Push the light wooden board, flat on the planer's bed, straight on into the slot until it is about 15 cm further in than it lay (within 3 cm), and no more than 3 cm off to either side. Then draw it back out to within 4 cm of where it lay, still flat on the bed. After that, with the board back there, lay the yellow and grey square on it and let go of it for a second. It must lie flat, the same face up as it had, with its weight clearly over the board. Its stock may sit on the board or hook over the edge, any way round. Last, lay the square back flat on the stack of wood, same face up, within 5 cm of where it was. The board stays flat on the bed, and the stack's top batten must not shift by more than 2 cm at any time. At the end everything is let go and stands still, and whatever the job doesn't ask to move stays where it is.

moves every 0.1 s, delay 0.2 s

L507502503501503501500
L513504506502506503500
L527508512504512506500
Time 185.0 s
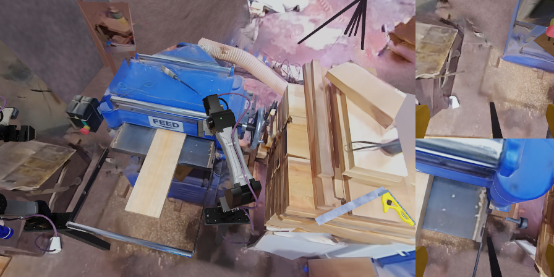C557 R510710392502588547600496502093 L313707384498587549600501502093

L537508517507516509500
L551507519511521512493
L558506520514524514493
L565506517517525515493
L566506516518524516500
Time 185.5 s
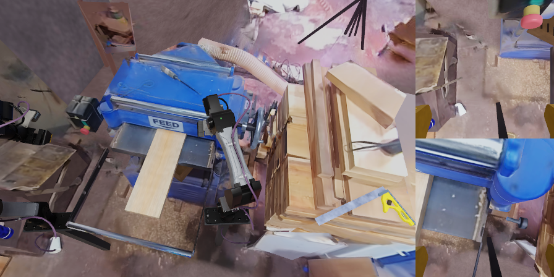C557 R510710392502588547600496502093 L335716388505586550595512470086

L568505511519524516494
L569503507520523516500
L569503500521522516494
L569505495521521516500
L567507489520520516495
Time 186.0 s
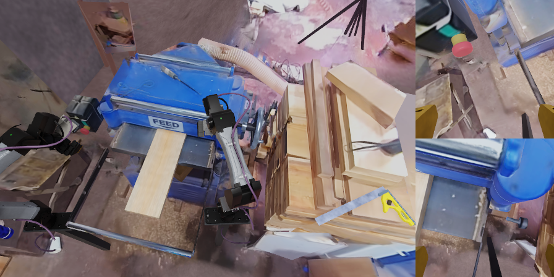C557 R510710392502588547600496502093 L363722386511580559574533442078

L567509485519519517500
L564509478519518516495
L563509473519517516500
L557510467519516515500
L554510463518515515500
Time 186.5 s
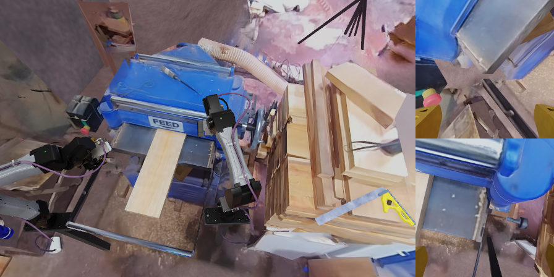C557 R510710392502588547600496502093 L395730372518570569537560429071

L549509460517513513500
L546508457517511511500
L543503456516509508495
L540501454515507505495
L532503454513505505500
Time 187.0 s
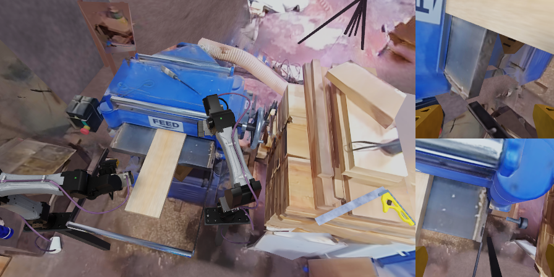C557 R510710392502588547600496502093 L415739351524563574507575434068

L525507453512503506500
L518510452511502506500
L515511451511502506500
L509510454510502506500
L506508457510501506500
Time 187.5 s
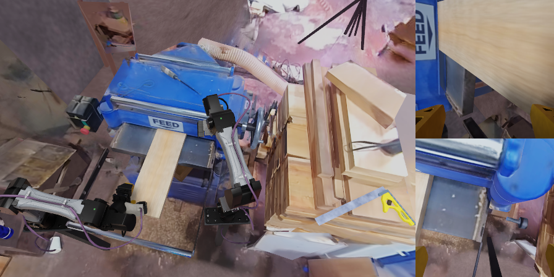C557 R510710392502588547600496502093 L428745330528558576496580440067

L502505465510500506500
L500503471510500505500
L496501481509500505500
L494498488509500504500
L494495496508499504500
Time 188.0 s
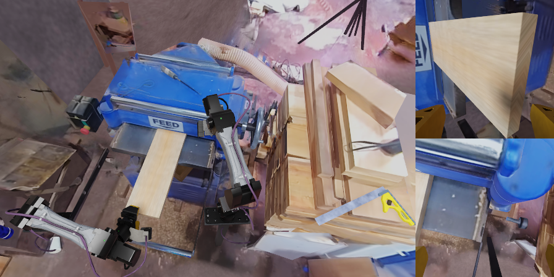C557 R510710392502588547600496502093 L432751312529556577490582444067

L495494501507499503500
L496494503507499503500
L496494504507500503500
L496494503507500503500
L496494503507500503500
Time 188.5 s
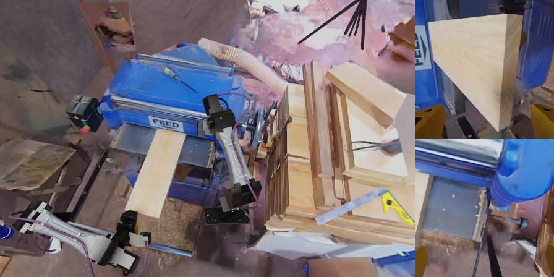C557 R510710392502588547600496502093 L431751311528556578490583445067

L497495502506500503500
L497497502504500502500
L497498501503500502500
L498499501
hold
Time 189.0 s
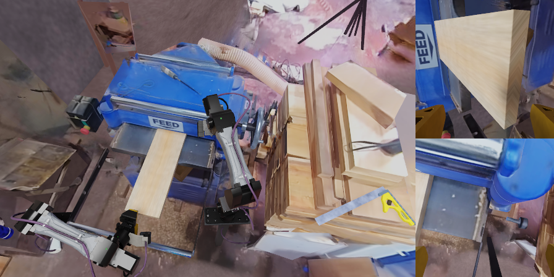C557 R510710392502588547600496502093 L431749312527552581488585449067

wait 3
L501506502
L502513504
L503521507
L504529510
L505534512
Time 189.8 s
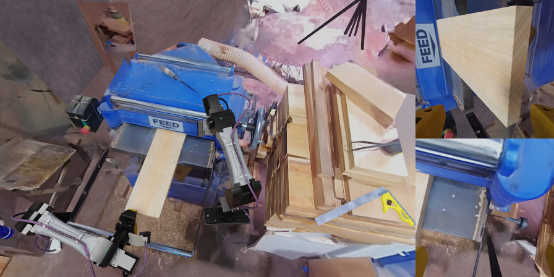C557 R510710392502588547600496502093 L431750312527551581488586450067

L507534515
L508528520502500498500
L509522523504501497500
L509517524507501496500
L510513524508501496500
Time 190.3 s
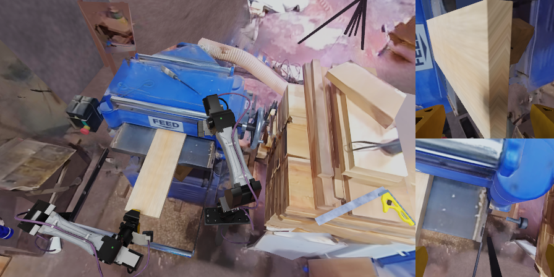C557 R510710392502588547600496502093 L431760316526550582486587452067

L509508521511501495500
L507507518513500495500
L505506515514500495500
L503506513513500495500
L501504511509500496500
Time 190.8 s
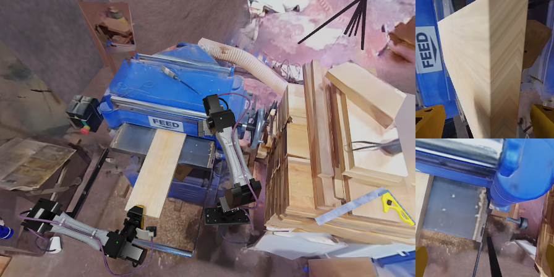C557 R510710392502588547600496502093 L434763322529538588489592464067

L501502509506499497500
L501502508503499498500
L500504507
L500504507
L500503507
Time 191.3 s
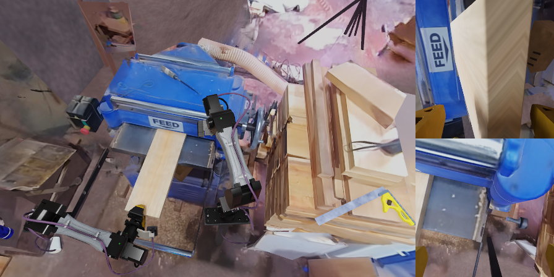C557 R510710392502588547600496502093 L434763323531530590491595471067

L500504506
L499503504
L499502502
hold
hold
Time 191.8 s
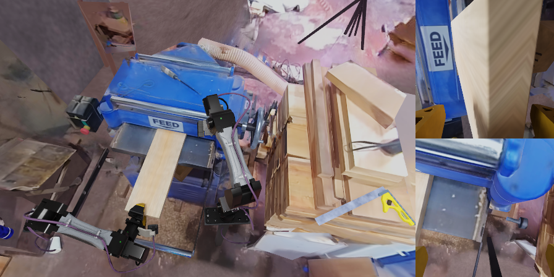C557 R510710392502588547600496502093 L434764325530530591492595471067

hold
hold
L500499500500500500494
L500499500500500500494
L500499500500500500489
L500499500500500500489
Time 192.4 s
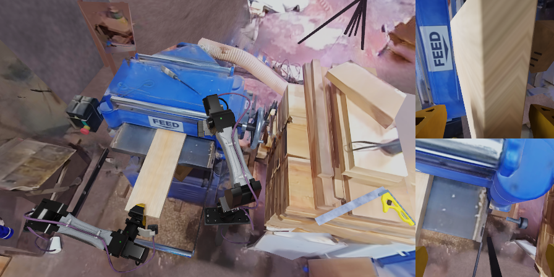C557 R510710392502588547600496502093 L434764325530530591492595471060

L500499500500500500489
L500499500500500500489
L500499500500500500489
L500499500500500500489
L500499500500500500489
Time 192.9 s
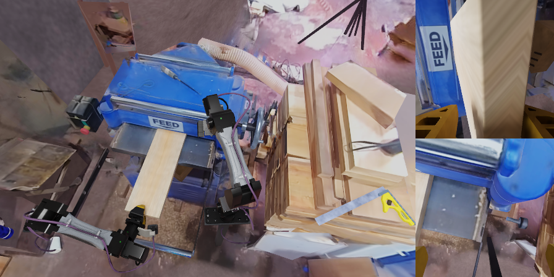C557 R510710392502588547600496502093 L434764325530530590492595471039

L500498500501500500489
L500496501502500499489
L500496501502500499494
L500496501502500499494
L501493503501500499494
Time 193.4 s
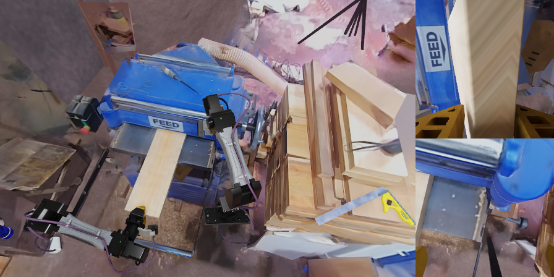C557 R510710392502588547600496502093 L434765325530531590491595470034

L502490506501500499504
L503490512
L505490519
L506490524
L507489530
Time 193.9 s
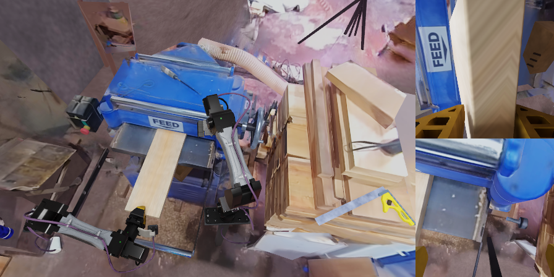C557 R510710392502588547600496502093 L434765325532528590492596473033

L508490533
L508491534497498500500
L509491532496499499500
L510492532495499499500
L510492532495500499500
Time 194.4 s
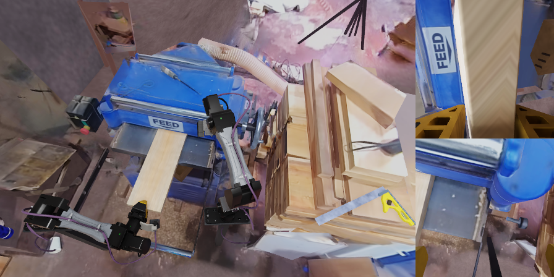C557 R510710392502588547600496502093 L435765333530526592491597476033

L511493532494500499500
L510493531494501499500
L511493531494501499500
L511494530494502499500
L511494531494502499500
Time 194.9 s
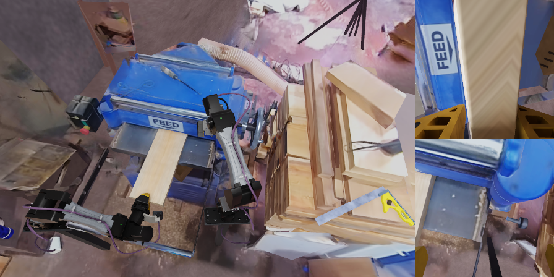C557 R510710392502588547600496502093 L437765341529525593491597477032

L512494531494503499500
L512495531493503499500
L513495531493503499500
L513495530494504498500
L513496530494504498500
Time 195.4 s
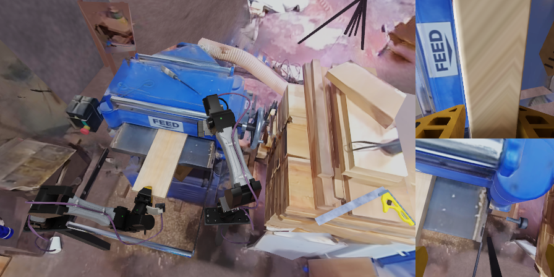C557 R510710392502588547600496502093 L439765350527526593491597476033

L514496529495504498500
L514496529495504498500
L515496529496504498500
L515497527496504498500
L515497526496504497500
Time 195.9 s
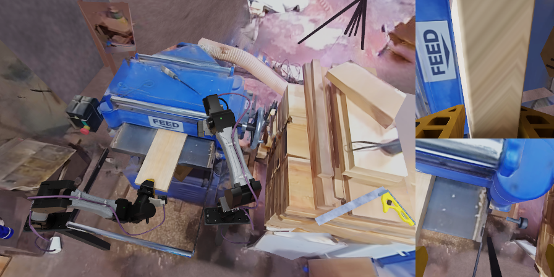C557 R510710392502588547600496502093 L440764358527528592490596474033

L515498522497504497500
L515498519497504497500
L515497515497505497500
L514497512497505497500
L513498505497505497500
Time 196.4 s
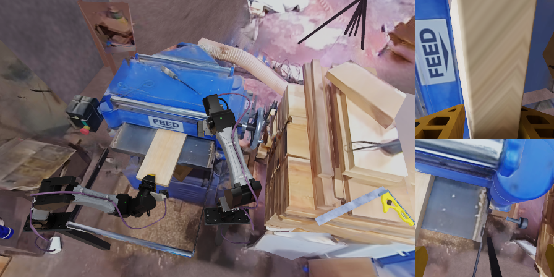C557 R510710392502588547600496502093 L441765363526528592491596474033

L511499498497505498500
L511499498497504498514
L511499498497504498511
L511499498497504497507
L511498497497505497500
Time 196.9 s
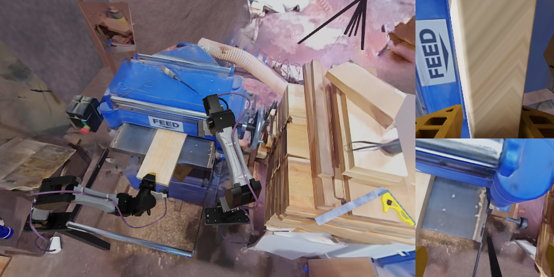C557 R510710392502588547600496502093 L440765364526528592490596474045

L512499497496505497500
L511499497496504497500
L511498498497504496500
L509498498497503497500
L506499499498502498500
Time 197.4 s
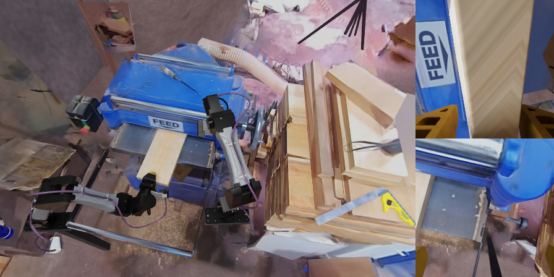C557 R510710392502588547600496502093 L442765363528529591490596473045

L504498499
L502498500
hold
hold
hold
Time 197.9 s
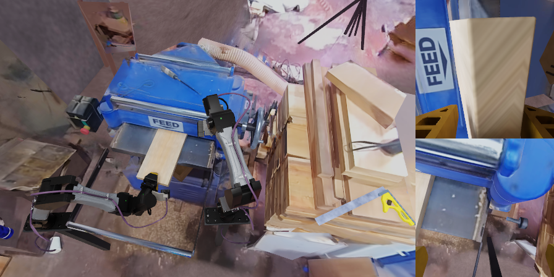C557 R510710392502588547600496502093 L443765363530530590490595471045

L500499500500500499494
L499499500500500499494
L499499500500500499487
L499499500500500499487
L499499500500500499487
L499499500501499499487
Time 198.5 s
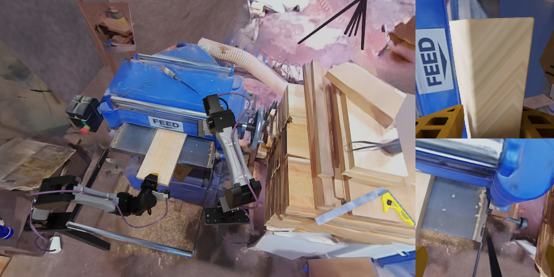C557 R510710392502588547600496502093 L443765363530531590490595471034

L499499500501499499494
L499499500501499499494
L499500498501499499494
L498502495501499499504
L496502489
